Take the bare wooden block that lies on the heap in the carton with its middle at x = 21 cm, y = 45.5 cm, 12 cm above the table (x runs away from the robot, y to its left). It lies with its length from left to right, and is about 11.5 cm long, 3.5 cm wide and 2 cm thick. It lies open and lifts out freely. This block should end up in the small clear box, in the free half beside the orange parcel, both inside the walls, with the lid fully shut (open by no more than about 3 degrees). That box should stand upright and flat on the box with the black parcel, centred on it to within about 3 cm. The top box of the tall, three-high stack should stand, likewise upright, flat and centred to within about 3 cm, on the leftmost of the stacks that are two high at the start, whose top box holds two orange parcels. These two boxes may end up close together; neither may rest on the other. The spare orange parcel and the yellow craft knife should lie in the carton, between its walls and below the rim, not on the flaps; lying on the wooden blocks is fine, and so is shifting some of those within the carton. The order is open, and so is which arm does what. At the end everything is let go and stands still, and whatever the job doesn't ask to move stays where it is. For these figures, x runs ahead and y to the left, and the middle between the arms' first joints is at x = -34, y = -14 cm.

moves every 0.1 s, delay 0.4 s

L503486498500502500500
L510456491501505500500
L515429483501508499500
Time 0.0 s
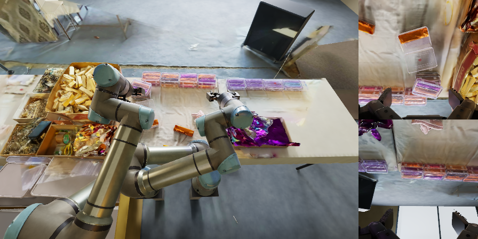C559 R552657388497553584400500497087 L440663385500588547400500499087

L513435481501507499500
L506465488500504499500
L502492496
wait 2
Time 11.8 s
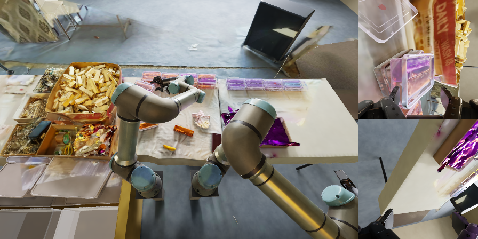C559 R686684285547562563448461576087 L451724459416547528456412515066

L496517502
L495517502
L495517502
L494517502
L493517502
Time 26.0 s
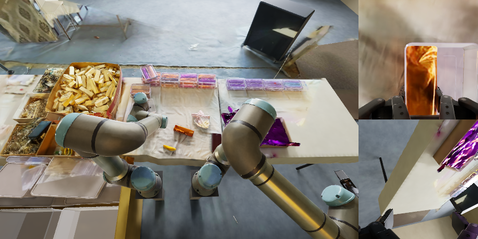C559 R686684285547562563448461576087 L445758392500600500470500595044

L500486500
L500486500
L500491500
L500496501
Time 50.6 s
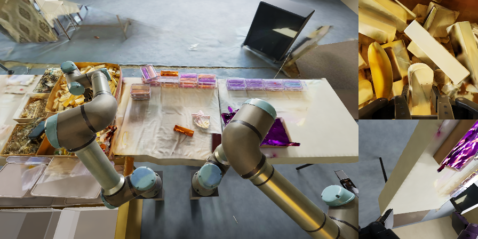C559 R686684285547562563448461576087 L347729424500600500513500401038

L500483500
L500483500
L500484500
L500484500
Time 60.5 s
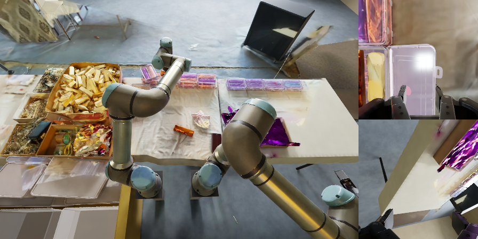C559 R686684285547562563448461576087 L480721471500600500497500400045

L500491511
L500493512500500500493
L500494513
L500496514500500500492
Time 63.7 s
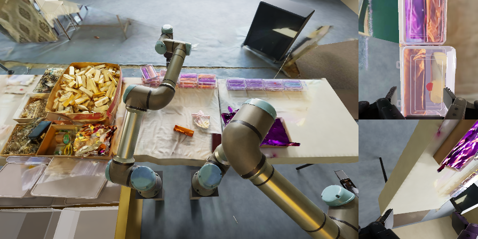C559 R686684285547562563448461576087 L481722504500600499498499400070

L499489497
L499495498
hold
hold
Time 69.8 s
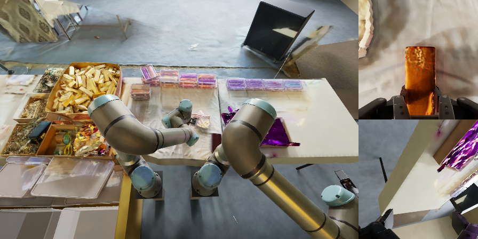C559 R686684285547562563448461576087 L510757381500600500466500406041

L501486501
L501487501
L501491501
L500496500
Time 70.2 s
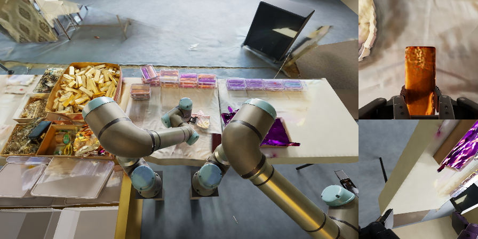C559 R686684285547562563448461576087 L510752381500600500466500406041

hold
hold
hold
L498498505500498500490
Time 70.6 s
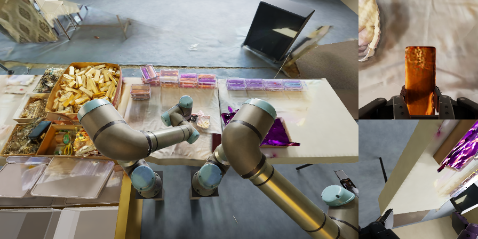C559 R686684285547562563448461576087 L510750381500600500466500406041

L491493517500493500490
L479485535500485500490
L464477553500476500490
L448470566500469500490
L430464573500464500490
L411460574500461501490
L393456571500458500490
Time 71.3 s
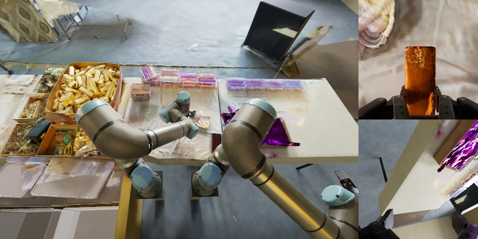C559 R686684285547562563448461576087 L503745391500600500481500402041

L378454562500457500490
L369453548500457500490
L366455532500458500490
L369457517500461500490
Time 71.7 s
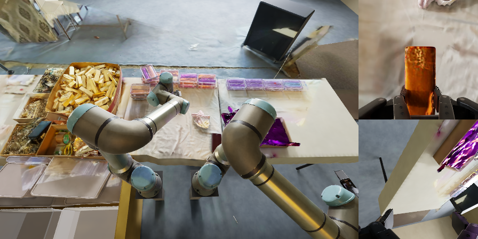C559 R686684285547562563448461576087 L472730416500600500529500404041

L379462504500465500490
L397468495499471500490
L421476491500478500490
L451485492500486500490
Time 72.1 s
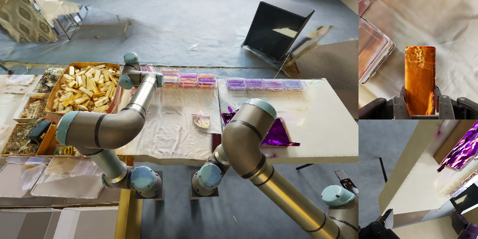C559 R686684285547562563448461576087 L424714428500600500573500432041

L479494496500494500490
L495499499
hold
hold
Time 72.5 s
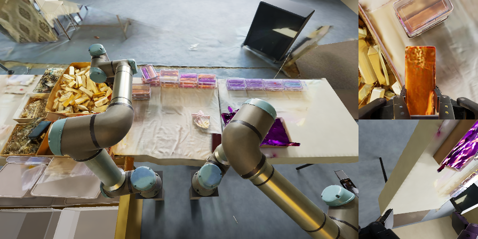C559 R686684285547562563448461576087 L393704424500600500590500457041

hold
L485502503500495500490
L447508507500481500490
L399517507500464500490
L366525499500453500490
L367528488500455500490
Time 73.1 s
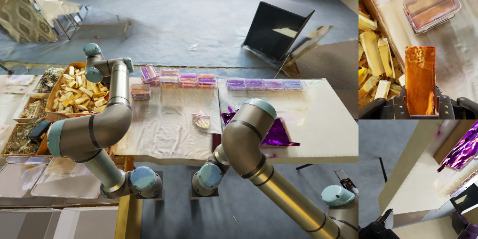C559 R686684285547562563448461576087 L391704424500600500591500459041

L401523484500467500490
L453512490500484500490
L488503497500496500490
hold
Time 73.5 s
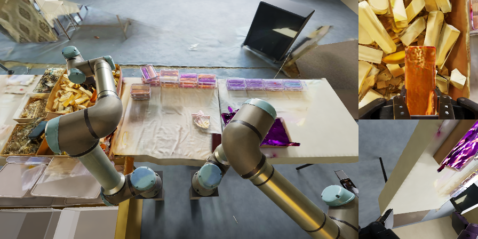C559 R686684285547562563448461576087 L350711423500600500600500508041

hold
hold
L500505500
L500511500
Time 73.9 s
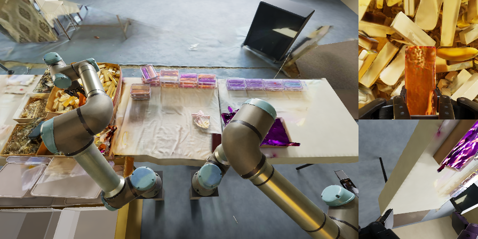C559 R686684285547562563448461576087 L338714420500600500598500522041

L500515500
L500515500
L500513500
L500511500
L501510500
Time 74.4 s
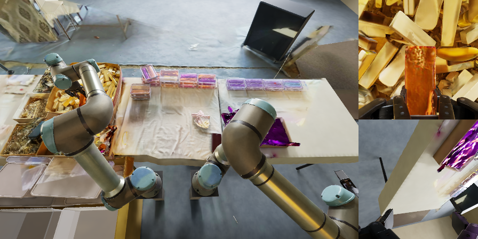C559 R686684285547562563448461576087 L338717420500600500598500522041

L500510500
L500507500
L500504500
L500501499500500500514
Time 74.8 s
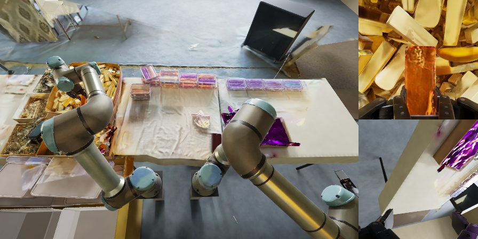C559 R686684285547562563448461576087 L338720420500600500598500522041

L500500499500500500514
L500500500500500500514
L500499500500500500508
L500495500
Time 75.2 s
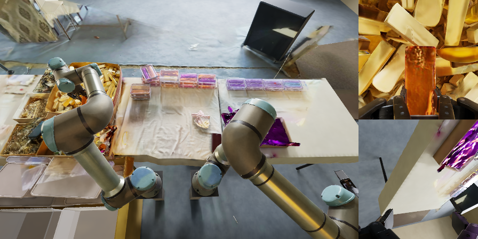C559 R686684285547562563448461576087 L338722420500600500598500522041

L500490500
L500487500
L500486500
L500486500500500500509
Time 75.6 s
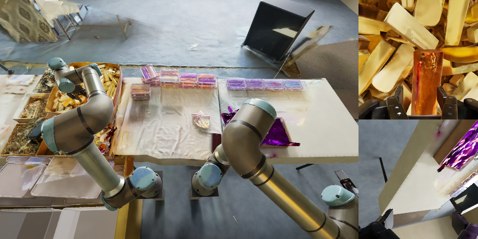C559 R686684285547562563448461576087 L338722420500600500598500522055

L500486500500500500509
L500486500500500500522
L500486500500500500514
L500490500500500500513
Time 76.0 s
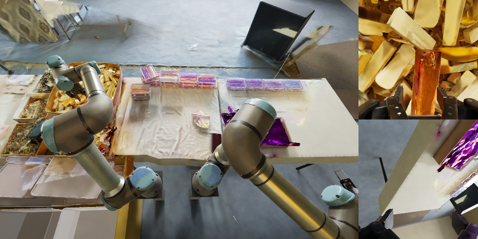C559 R686684285547562563448461576087 L338717420500600500598500522060

L500495500
hold
hold
L511477487
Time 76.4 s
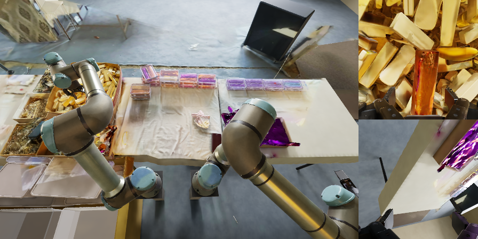C559 R686684285547562563448461576087 L338713420500600500598500522078

L533439462
L543425449
L529452466
L509487489
L500502501
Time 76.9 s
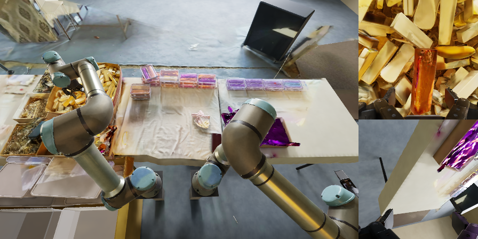C559 R686684285547562563448461576087 L342705415500600500598500522078

hold
hold
hold
hold
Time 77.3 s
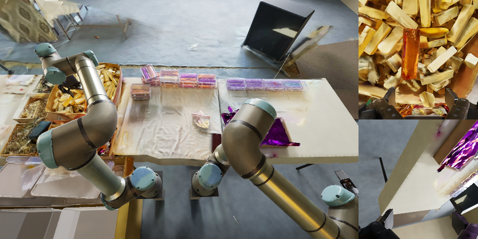C559 R686684285547562563448461576087 L350693407500600500598500522078

hold
hold
hold
hold
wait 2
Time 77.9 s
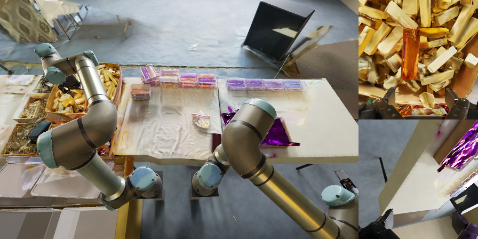C559 R686684285547562563448461576087 L350693407500600500598500522078

hold
hold
hold
hold
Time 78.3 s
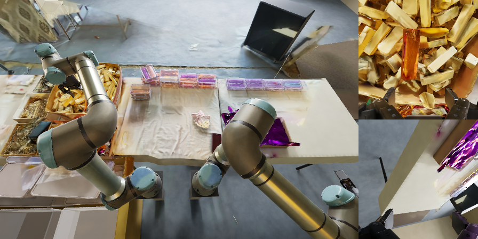C559 R686684285547562563448461576087 L350693407500600500598500522078

hold
hold
hold
hold
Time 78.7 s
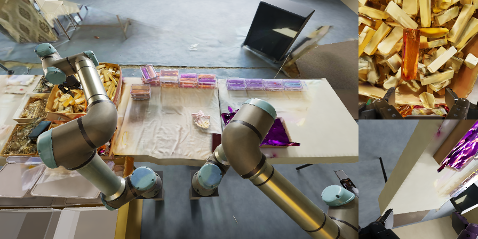C559 R686684285547562563448461576087 L350693407500600500598500522078

done
